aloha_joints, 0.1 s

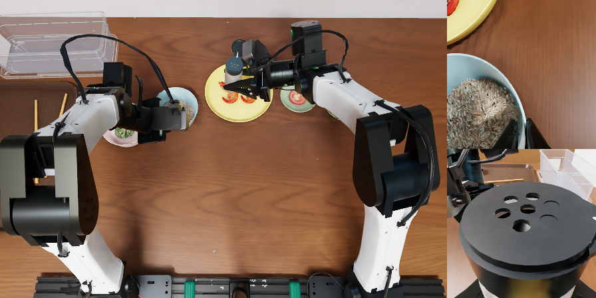R joints 16 127 89 -3 -69 -40, 458 25 152, 3 97 -25, 100 -3 2, 37. L joints 1 113 69 -36 35 89, 382 163 49, 18 -56 -81, -98 -3 -20, 5. Camera 61 35 790, 34 0 -94, 1 -100 0
[0.012, 1.966, 1.199, -0.625, 0.607, 1.559, 0.06, 0.274, 2.221, 1.549, -0.049, -1.206, -0.704, 0.40]

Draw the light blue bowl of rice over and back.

[0.014, 1.842, 1.029, -0.574, 0.608, 1.561, 0.02, 0.451, 2.263, 1.561, 0.150, -1.090, -0.474, 0.00]
